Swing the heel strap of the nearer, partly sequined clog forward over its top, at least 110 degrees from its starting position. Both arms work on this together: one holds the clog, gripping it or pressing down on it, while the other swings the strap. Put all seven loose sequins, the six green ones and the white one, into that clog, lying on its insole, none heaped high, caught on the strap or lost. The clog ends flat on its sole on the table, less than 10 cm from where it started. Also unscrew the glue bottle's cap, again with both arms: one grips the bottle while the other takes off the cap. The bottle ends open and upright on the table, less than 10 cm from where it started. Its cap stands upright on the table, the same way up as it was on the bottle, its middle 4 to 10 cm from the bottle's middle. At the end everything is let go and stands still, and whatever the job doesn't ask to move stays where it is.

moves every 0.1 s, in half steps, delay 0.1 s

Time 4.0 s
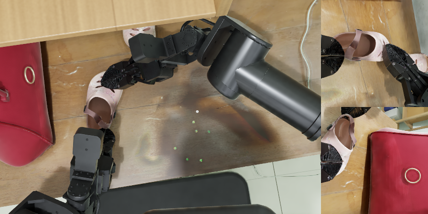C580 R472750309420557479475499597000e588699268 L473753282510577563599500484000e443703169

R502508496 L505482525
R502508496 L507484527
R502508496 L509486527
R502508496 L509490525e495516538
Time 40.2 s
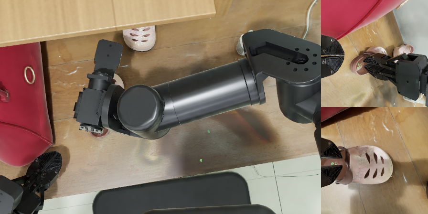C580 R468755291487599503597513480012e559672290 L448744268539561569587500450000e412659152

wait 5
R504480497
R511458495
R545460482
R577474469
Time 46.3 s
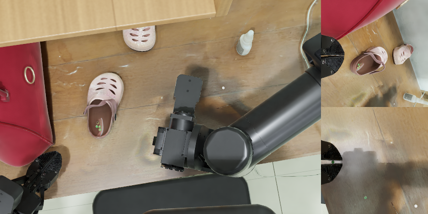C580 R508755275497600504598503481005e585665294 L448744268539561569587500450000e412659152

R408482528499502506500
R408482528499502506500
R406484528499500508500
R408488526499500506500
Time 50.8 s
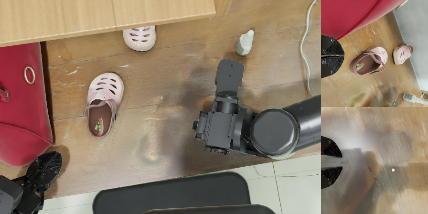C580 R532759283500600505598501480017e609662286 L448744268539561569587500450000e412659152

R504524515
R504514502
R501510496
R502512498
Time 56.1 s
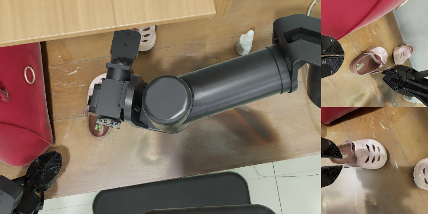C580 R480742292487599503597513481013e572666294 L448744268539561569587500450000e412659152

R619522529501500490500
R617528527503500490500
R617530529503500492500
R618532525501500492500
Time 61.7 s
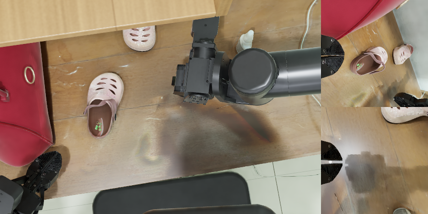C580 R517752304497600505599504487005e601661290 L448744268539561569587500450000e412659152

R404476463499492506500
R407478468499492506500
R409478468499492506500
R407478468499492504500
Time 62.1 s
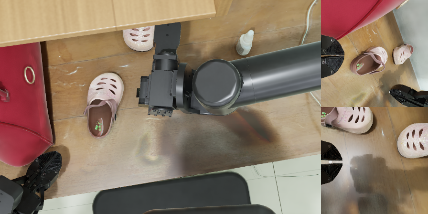C580 R499747297493600505599508492005e587663294 L448744268539561569587500450000e412659152

R408484466499492504500
R406486466499492506500
R413500469499492506500
R419512471499490506500
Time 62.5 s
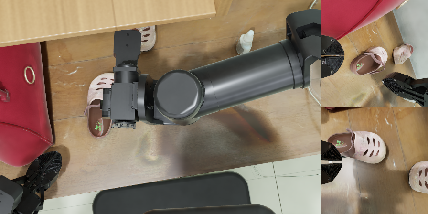C580 R481744291489599505599512498005e573664295 L448744268539561569587500450000e412659152

R448532479498494504500
R475544489
R495550495
R499550496
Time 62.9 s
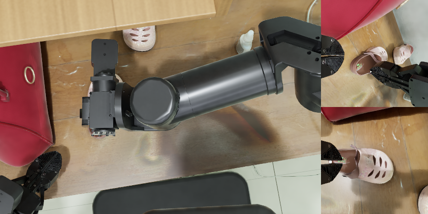C580 R471749288486599503599514501005e564667293 L448744268539561569587500450000e412659152

R502532496500500498509
R502514496500500498509
R499502496500500500507
hold
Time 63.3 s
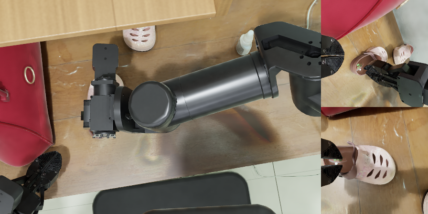C580 R471754288486599504599514501011e563669292 L448744268539561569587500450000e412659152

R498502498
R499502496
R500502498
hold
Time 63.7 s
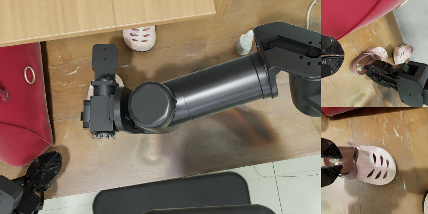C580 R471754288486599503599514501012e563669292 L448744268539561569587500450000e412659152

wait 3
R508480501
R516458502
R555454511498522498500
R593464516499544496500
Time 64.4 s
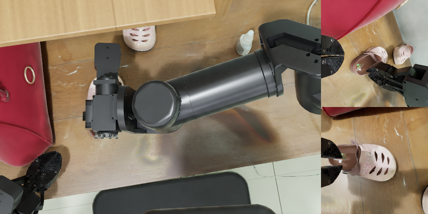C580 R474750288487599503599513498012e567668293 L448744268539561569587500450000e412659152

R619478513497554494500
R622484506495552495500
R624486508495550495500 L521494513502506498500
R626486510495552495500e586482489 L543488526507510495500
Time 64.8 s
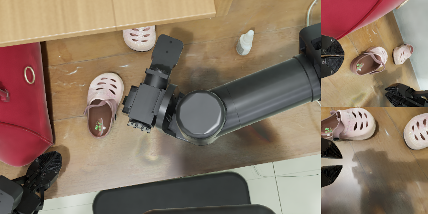C580 R498745292493600505592508462012e584668292 L449744268539561569587500450000e412660153

R624484510497552496500e582474488 L573480544511518491500
R627482514497552494500 L592476554516524488500
R624480522497556494500 L601478561515524490514
R621478530495560493500 L603482560513522490506
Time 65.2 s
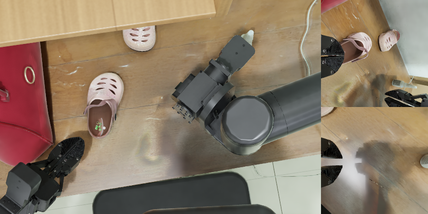C580 R523742295499600504571504430012e600665289 L464740277552553567580499440001e407667162

R607470546497558496500 L605484562511516493508
R597462565498554498500e560468475 L603490564506510497500
R569452590500550502500e538466487 L609490564504508497511
R548442613501548504500 L612486567507508495510
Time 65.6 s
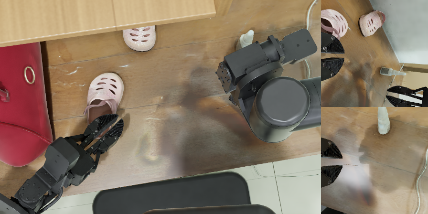C580 R544737304503600500539498408012e612661284 L484739288560548564573500432009e407682176

R531442621501546504500 L610490567507508495515
R527444620501544504500 L607498564507508495511
R518466597502538502527 L607508564504506497517
R512488576502532502527 L607516562502506498513
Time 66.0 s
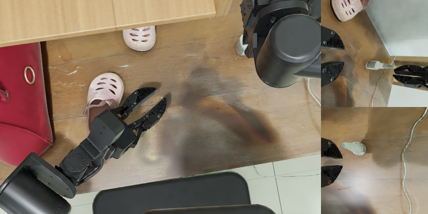C580 R551727326501600499508499400015e613657285 L505739301564543563570500429024e418699191

R504502535500516500521 L605522562502504498523
R500500512500506500508 L601528559502502498518
L598538555500500500526
L596542555500500500518e587528562
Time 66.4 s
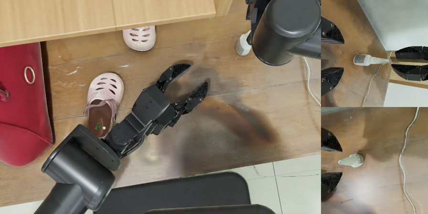C580 R552727333500600500498500400038e610656287 L526744313566542563569500428047e433710205

L577536546500502500519
L558528534500502500512
L528516520500500502507
L511504505
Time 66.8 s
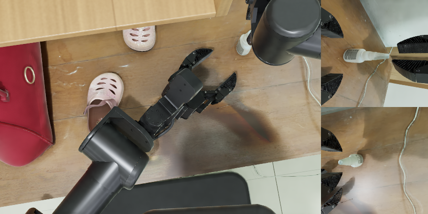C580 R552727333500600499498499400039e610656287 L540750321566542562568500427068e446713214

hold
hold
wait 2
L510508513
L523516525
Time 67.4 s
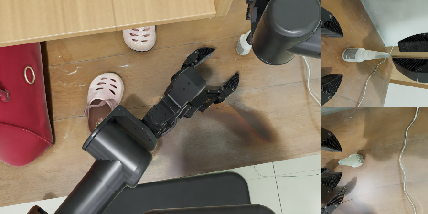C580 R552726333500600499498499400039e610656287 L540751322566542562569500427069e448714216

L534520535
L538520537
L538518535500500500492e517490553
L536516533500500500492e513488556
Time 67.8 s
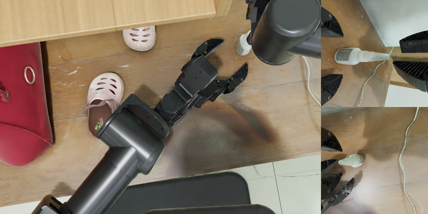C580 R552726333500600499498499400039e610656287 L547754328566542563569500428068e454713222

L532514532502502502489
L532510530500502500492
L520506517500500500460
L505502507500500500460e498496514
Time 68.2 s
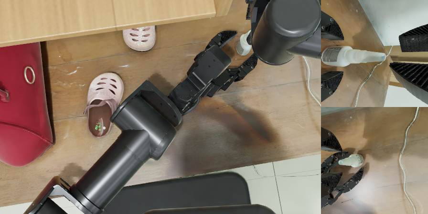C580 R552726333500600499498499400039e610656287 L553756334566542562569500427054e457711231

L500502500500500500460e491496509
L498502502500500500465
L500502500500500500465
L498502500500500500465
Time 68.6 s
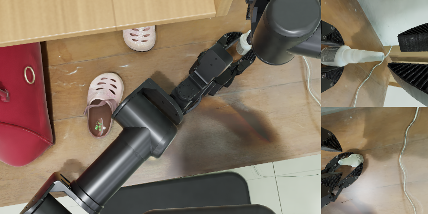C580 R552726333500600499498499400039e610656287 L554756335566542562569500427036e457711232

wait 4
R500516500
R500530500
R502542498500500500495
R500544498500500500495
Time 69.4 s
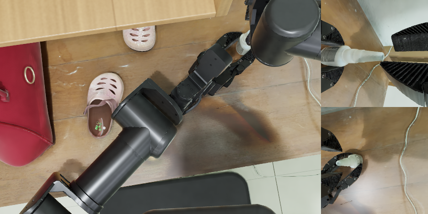C580 R552730334500600500498500400039e609658287 L554756335566542563569500427036e457711232

R501542496498500500490
R501538496498500500492
R502524498500500500466
R500510498500500500470e499516494
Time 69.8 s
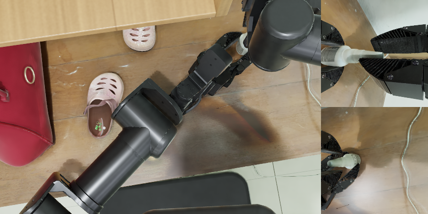C580 R552737333500600500497500400026e609662286 L554756335566542563569500427036e457711232

R500502500500500500480
R500502500500500500485
R500502500500498500485
R500502500500498500485
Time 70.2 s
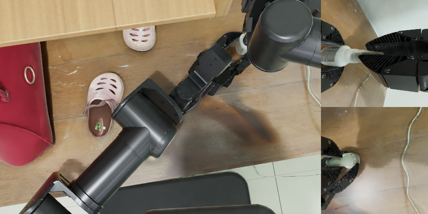C580 R552737333500600499497499400016e609664285 L553756335566542563569500427036e457711232

hold
hold
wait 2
R500500500500484500490
R500500500500468500490
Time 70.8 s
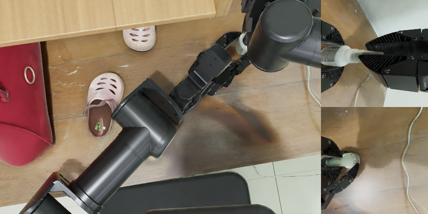C580 R552737333500600499500499400016e609664285 L553756335566542563569500427036e457711232

R502500498500448500490
R502500498500432500490
R502500498500424500490
R502500500500424500490
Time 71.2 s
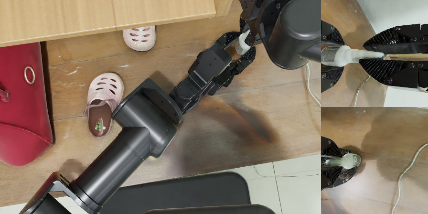C580 R552737333500600500540500408016e615661283 L553756335566542563569500428036e457711232

R502500500500424500490
R502500500500424500490
R502500500500424500490
R502500500500424500490
